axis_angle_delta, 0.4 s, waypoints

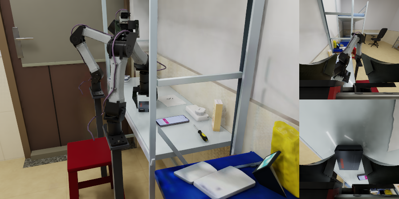R 222 -70 16, 7 22 -97, 95 -32 -1, 86. L 181 65 405, -5 -94 34, -100 7 3, 86. Camera -158 -1241 530, 31 88 -36, 94 -33 0

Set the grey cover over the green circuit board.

right position: -1.4 -1.6 5.6; rotation: 0.51 0.63 -0.59 0.4; gripper: 8.7
left position: -0.1 0.0 0.0; rotation: -0.14 0.24 -0.96 0.6; gripper: 8.7
